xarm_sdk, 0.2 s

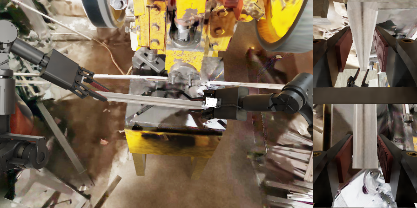R 476 -117 99, 37 55 -75, 91 -4 42, 30. L 488 205 118, -2 -70 -72, 100 -3 0, 28. Camera -16 -18 935, 50 4 -86, 7 -100 0
right.set_servo_cartesian([476.2, -116.5, 99.0, 150.7, -30.8, 103.5])
right.set_gripper_position(296)
left.set_servo_cartesian([488.2, 204.9, 117.8, -179.7, 44.1, 88.4])
left.set_gripper_position(277)

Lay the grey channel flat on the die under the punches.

right.set_servo_cartesian([480.6, -127.4, 105.2, 150.6, -31.2, 103.9])
right.set_gripper_position(0)
left.set_servo_cartesian([489.6, 194.0, 126.9, -180.1, 43.3, 88.6])
left.set_gripper_position(5)
